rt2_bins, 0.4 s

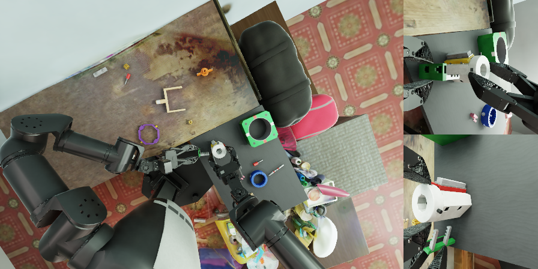R 353 14 81, 19 46 -87, -93 37 0, 63. L 277 76 38, 65 -58 -49, -67 -75 0, 28. Camera 416 173 819, -8 -7 -99, 66 -75 0

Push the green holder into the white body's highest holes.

0 129 128 128 127 128 71 195 128 128 128 128 128 128 255
